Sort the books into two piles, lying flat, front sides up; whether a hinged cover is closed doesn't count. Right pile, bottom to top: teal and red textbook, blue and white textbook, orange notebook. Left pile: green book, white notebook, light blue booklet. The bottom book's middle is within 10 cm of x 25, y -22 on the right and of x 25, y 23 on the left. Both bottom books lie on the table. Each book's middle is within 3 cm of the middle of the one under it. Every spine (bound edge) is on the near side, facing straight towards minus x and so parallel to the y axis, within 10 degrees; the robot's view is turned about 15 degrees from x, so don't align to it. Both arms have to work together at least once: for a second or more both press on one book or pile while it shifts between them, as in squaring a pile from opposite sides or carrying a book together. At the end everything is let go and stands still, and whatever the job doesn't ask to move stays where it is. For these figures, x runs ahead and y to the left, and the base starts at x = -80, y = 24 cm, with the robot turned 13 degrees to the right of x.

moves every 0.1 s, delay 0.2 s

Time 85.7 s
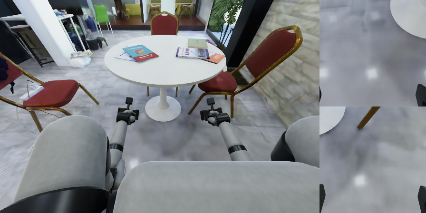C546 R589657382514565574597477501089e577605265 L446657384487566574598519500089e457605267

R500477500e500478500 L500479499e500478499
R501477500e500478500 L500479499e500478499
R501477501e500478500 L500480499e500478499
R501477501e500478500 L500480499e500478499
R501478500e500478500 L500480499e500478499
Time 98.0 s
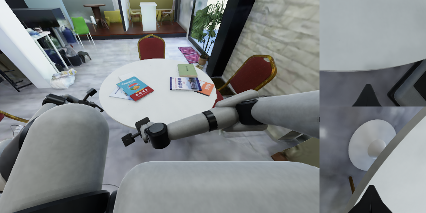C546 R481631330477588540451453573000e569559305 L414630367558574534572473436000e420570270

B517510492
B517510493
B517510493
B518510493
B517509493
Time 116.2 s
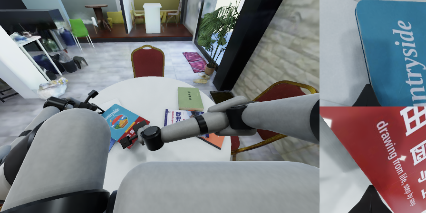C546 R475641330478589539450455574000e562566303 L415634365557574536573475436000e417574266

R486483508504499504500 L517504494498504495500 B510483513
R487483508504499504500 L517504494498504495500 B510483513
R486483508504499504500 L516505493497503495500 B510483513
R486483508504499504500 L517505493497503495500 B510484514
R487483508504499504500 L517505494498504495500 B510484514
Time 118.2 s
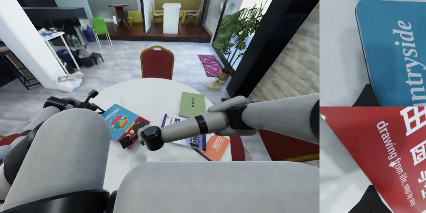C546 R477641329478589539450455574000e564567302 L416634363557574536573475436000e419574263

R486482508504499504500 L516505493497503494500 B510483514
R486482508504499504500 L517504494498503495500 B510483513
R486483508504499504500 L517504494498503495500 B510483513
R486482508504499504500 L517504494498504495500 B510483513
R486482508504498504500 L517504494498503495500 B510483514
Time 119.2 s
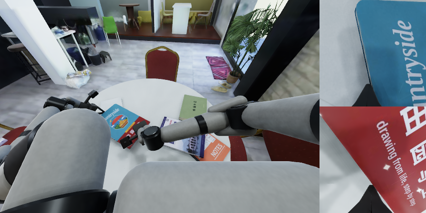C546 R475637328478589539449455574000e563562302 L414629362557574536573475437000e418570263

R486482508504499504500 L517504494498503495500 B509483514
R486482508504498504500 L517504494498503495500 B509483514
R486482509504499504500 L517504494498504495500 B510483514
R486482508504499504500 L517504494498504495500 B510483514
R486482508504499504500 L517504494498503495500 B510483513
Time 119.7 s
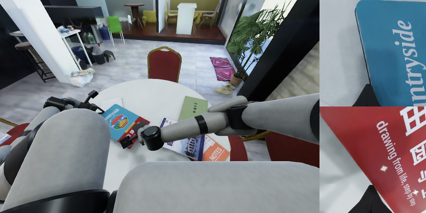C546 R476641328478589539449455574000e563566303 L415634362557574536573475437000e419574263

R486482509504499504500 L516504494497503494500 B510483513
R486482508504499504500 L517504494498503495500 B510483513
R486483508504499504500 L517504494498503495500 B510483514
R486483508504498504500 L517504494498504495500 B510483514
R486482508504498504500 L517504494498504495500 B510483514
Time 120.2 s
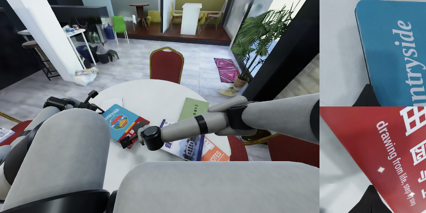C546 R476639332478589539450455574000e563564305 L415631366557574536573475436000e418571267

R486483508504499504500 L517504493497503495500 B507488509
R486482508504499504500 L517505493497503494500 B505492505
R487483508504499504500 L517504494498504495500
R487483508504499504500 L517504494498504495500
R487483508504499504500 L517505493497503494500
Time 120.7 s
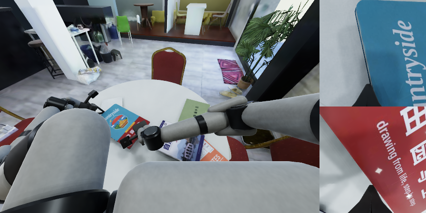C545 R480641329477589539449455574000e567566303 L419633362557574536573475437000e423574263

R487483508504499504500 L517505493497503495500
R492483513504498504500 L522506497498503495500
R497483518504497504500 L527508500498502495500
R507484527505495504500 L536511506498500494500
R512484532505494504500 L541512510498499494500
R516483536505494504500 L546511512498499494500
R515482536505494504500 L546507513498499495500
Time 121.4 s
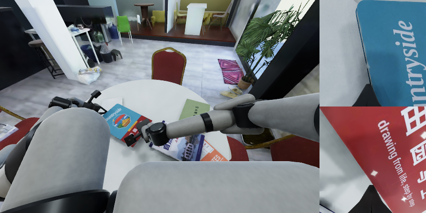C545 R484641333476590537446456572000e572563303 L423636365556574538575474439000e424575265

R511481533505495504500 L544505511499500495500
R510481533505494504500 L545504511499500494500
R511481534504493504500 L546504511498499494500
R510481532505494504500 L547502511499500494500
R509481532505495505500 L548499512499500494500
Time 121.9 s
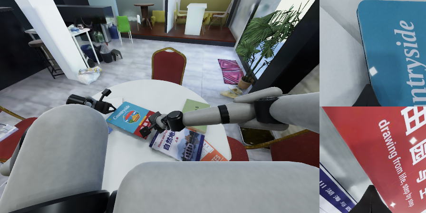C545 R498642345473590534440456567000e584557302 L434638373552574542580474446000e429580269

R507481531504493505500 L548500512499500494500
R506481530504493505500 L548499512499501494500
R506480531504493505500 L549498512499500494500
R505480531504493505500 L550498512499499494500
R503480529504493505500 L549499511499500493500
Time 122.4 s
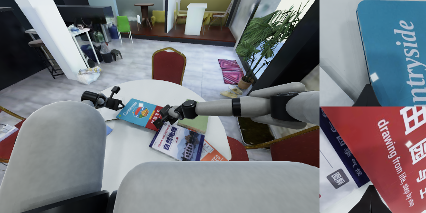C545 R512642359469590531436456563000e590552300 L446638382548574547584475453000e436583275

R502481529504493505500 L550498511499501493500
R501481530504492505500 L551498512499500494500
R499482528504493505500 L550498511499500494500
R495485525503493506500 L548501510499501493500
R488488520503493507500 L543503509498501494500
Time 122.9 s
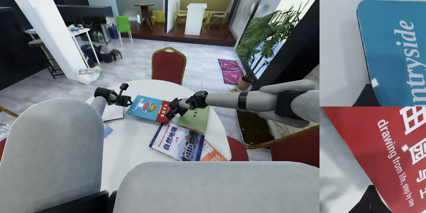C545 R527642373468590530431456557000e591551300 L459638389545573551588474459000e444586281

R483490516502494507500 L541503507499501494500
R477490509502494506500 L536500504499502494500
R472493505502494506500 L531503502499503494500
R469495503502495507500 L528507501499503495500
R468495503502496508500 L529507500500503495500
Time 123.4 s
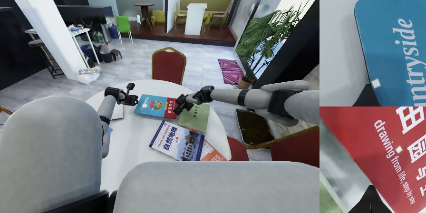C545 R534643381467590530428456554000e589553302 L465641393544574551589473463000e450587285

R469493502502495507500 L529504501501504494500
R468490501502495507500 L528500501501504494500
R467490501502496507500 L527502499500504494500
R467491501502496507500 L527503500500504494500
R467490501502496507500 L527503499500504494500
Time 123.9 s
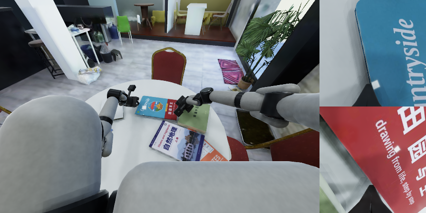C545 R535647382466589529428455553000e587556302 L466645393542574552590473465000e452587286

R466489501502496507500 L526500499500505494500
R467488501502496507500 L526500499500505494500
R467487500502496507500 L527499498500504494500
R467486500502496507500 L527497499500504494500
R467486500501496507500 L527496499500504494500
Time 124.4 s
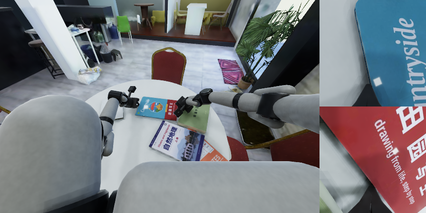C545 R535649382466589530428455553000e586557303 L466648393542575551590473465000e453587286

R467486500501496507500 L527496499500504494500
R467486500502496506500 L527496499500504494500
R467486500502496506500 L527496499500505494500
R467486500502496506500 L527496499500504494500
R467487499502496506500 L527497499500504494500
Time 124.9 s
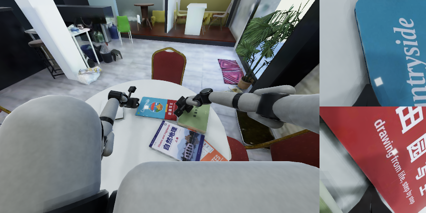C545 R535649382466589529428455553000e586557303 L466648393542575551590473465000e453587286

R480491500501498504500 L517497500500503496500
R493495500501499502500 L507499500500502497500
R501496500501500501500 L500499501500501498500
R508498500501501500500 L494498501500501499500
R510496501 L492496502
R508494501 L492495502
R508486498499502501500 L495487499501502501500
R507477495499504501500 L500480495502503502500
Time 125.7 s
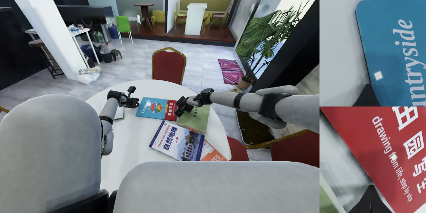C545 R536648382465589530428454552000e589555301 L465647393544574551589472464000e451587286

R509473488497508501500 L506478488503508503500
R516477481495513502500 L511484480503513504500
R520485474493515502500 L511494472502515505500
R521490471492516502500 L510499470502515505500
R519492471492516502500 L511499472504516505500
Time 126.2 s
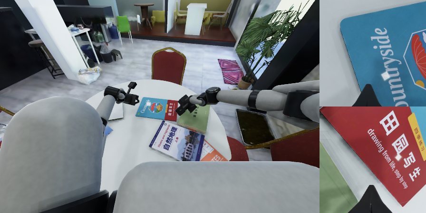C545 R538639372463589528440454565000e599549296 L468637388547574549583481448000e444586281

R518493470493516502500 L512498474505516505500
R519496470493516503500 L512500473504516506500
R517496470492516503500 L512501473504517506500
R517497471493516503500 L512500473505517506500
R515498469493515504500 L511501474505516506500
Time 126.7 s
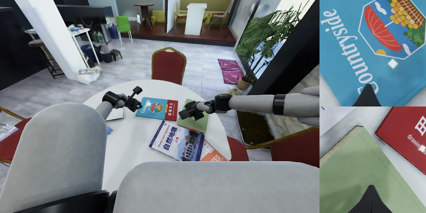C545 R545637356466591524462463585000e609543287 L475637376552575540567493426000e435585271

R516498470493516504500 L512502473504517506500
R517500469492516503500 L512502473504517506500
R516502467491516503500 L512500474505516506500
R515501467492516503500 L513500473504516506500
R516500467492516503500 L513502472504517506500
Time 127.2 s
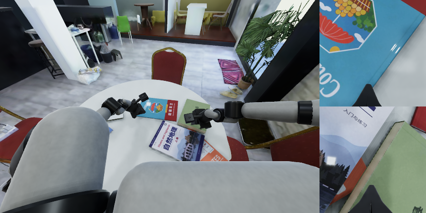C545 R550636342465591522485471595000e615538279 L481637365554577533546506411000e429581265

R515500466492516504500 L512501473504517506500
R516501467492516503500 L512501473504517506500
R516501466492516503500 L513500473504517506500
R515501466492516503500 L513500473504517506500
R516501466491516503500 L513500473505517506500
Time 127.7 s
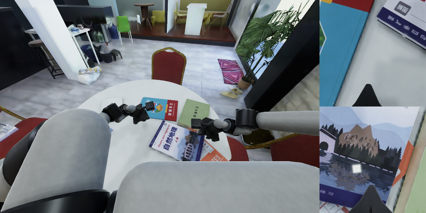C545 R556636326464591519513484598000e620534270 L488637352554580524517518403000e424576262

R514501469492514503500 L511500476504515505500
R513500473493513502500 L510501479503513505500
R510500480495510502500 L507501484502510504500
R507499485496507501500 L506499487501507502500
R504499492498504500500 L502498494501504502500e497491502
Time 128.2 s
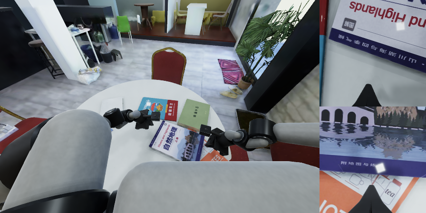C545 R562637310463591516537499593000e623530261 L495638341552584517489526404000e421571260

R501499496 L501499496e498493503
R501500498
R501500498 L498497504
R501499498 L498497503
R501499499 L499497503
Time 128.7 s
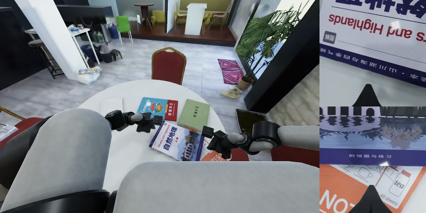C545 R563637309463591516540500592000e624529260 L497638337551585513484525404000e421570260

L499498502
hold
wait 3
R499508500 L499508501
R498515500 L499514502
R496517500 L499517501499500499500
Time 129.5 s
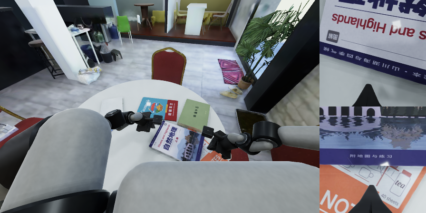C545 R563637308463591516541500591000e624530260 L496638338551585514484526405000e421570260

R496512502500500501500 L502513500
R496509504 L502512498
R496507504 L503510497
R496506504 L503510496
R496506504 L504509495
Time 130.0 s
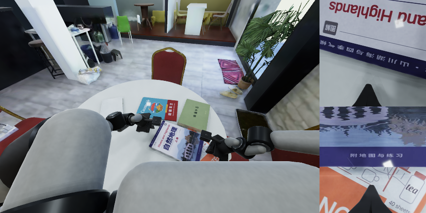C545 R562644307464592515542502591000e623535262 L495643341551585515483527405000e423573261

R497505504 L503507496
R496504503 L503506496
R497502504 L502504497
R498502504 L502503496
R498500504 L502503496
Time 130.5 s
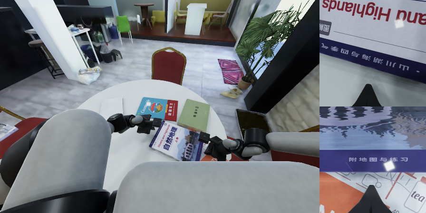C545 R562647307463592514542503591000e623537264 L496646340551585515484527405000e424575260

R498500504 L502503496
R498500504 L501503496
R499500504 L501502497
R499500504 L501500499
R498500504
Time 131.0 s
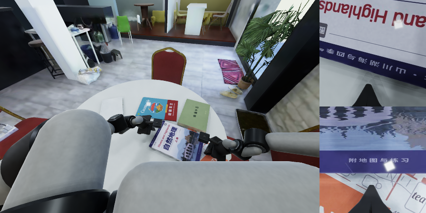C547 R557649304463592515543503590000e619540261 L492648337551585514483527405000e419577259

R498500504
R498500504
R499500504
R499497504 L500499500
R498494504 L500498500
R496494505 L501498499
R496497506 L503499498
R494497507 L505499497
R494498507 L506499498
R492498506 L506499498
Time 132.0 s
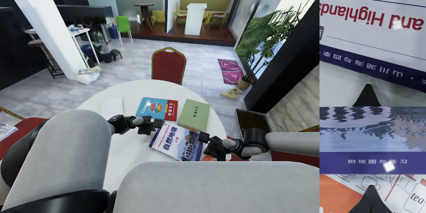C547 R557649305463592515543502590000e619540261 L493649337552585514482526405000e420578259

R491498506502499501500 L508498497500501499500
R489498505 L509497496500501498500
R488498505501499502500 L510497495
R485495506502498503500 L513496493499501497500
R483491507502498504500 L517495491499502496500
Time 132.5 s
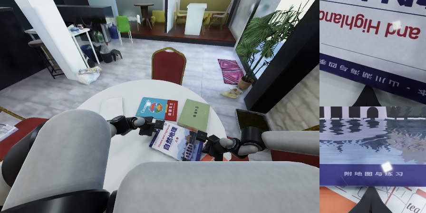C547 R555649306464592516543501590000e618541262 L495649336551585514482526405000e420578259

R480486507503497505500 L519491490499503495500
R477481508503497506500 L522486489499503494500
R478474508503497506500 L521478489499503495500
R478468509503497506500 L520473490499504495500
R479461510504497506500 L519466491499504495500
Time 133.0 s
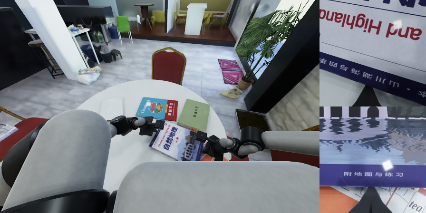C547 R555648305465592515543502590000e619540261 L495647336551585515484527405000e419577259

R478458509503497506500 L518463490498504495500
R479468509503496506500 L518473489498504495500e495484505
R479480509504496506500 L518485489498505495500e498491504
R479486509504496505500 L518492488498504495500
R478486509504496506500 L517494488498504495500
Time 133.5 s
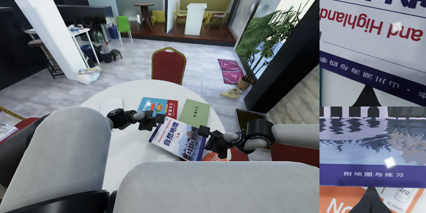C547 R555638306465592515544502590000e619534259 L496638337551584516484528405000e417572260

R478486509504496506500 L517493488498504495500
R478486509504496506500 L517493488498504495500
R478486509504497506500 L517493488498504495500
R478486509504497506500 L518493488498504495500
R476486516504495506500 L515493494499503495500
R473487523504494506500 L512493500499503495500
R469487535504493505500 L508492511499501495500
R466487540503493505500 L506491518499501495500
R469486529503494506500 L510490510499502495500
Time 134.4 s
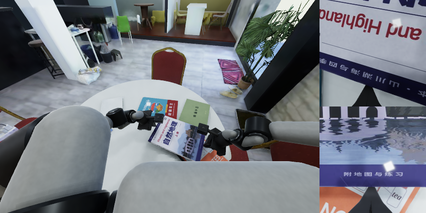C547 R554638311465592515542501591000e618536262 L493639340551585516486527405000e417572261

R469486528503493506500 L511490510499502495500
R467488533502493506500 L509491514499502495500
R464485543503492506500 L505490521500501495500
R463485541503491506500 L506490521500501495500
R463486540503491505500 L507490522500501495500
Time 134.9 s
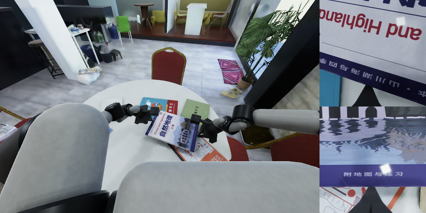C547 R549639326463592513537502593000e615542271 L486639351550585518491526404000e420574265

R463486540503492505500 L508490522500501495500
R462485540503491505500 L507490523501501495500
R462484540504491505500 L508489524501501495500
R461483540504491505500 L507489524501501496500
R460483539503491505500 L508490524501501496500
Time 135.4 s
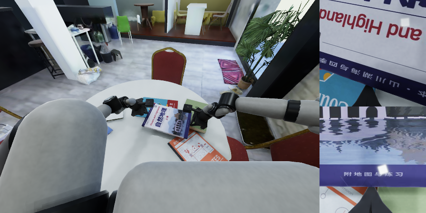C547 R544639342462592510531502595000e609549280 L480639363549584522497526404000e424576270

R459482539503491506500 L508489525501501496500
R458482539503491506500 L508489526501501496500
R457482538503490506500 L508488526501502496500
R456482538503490505500 L508488527501501496500
R456482538503490505500 L509488528502501496500
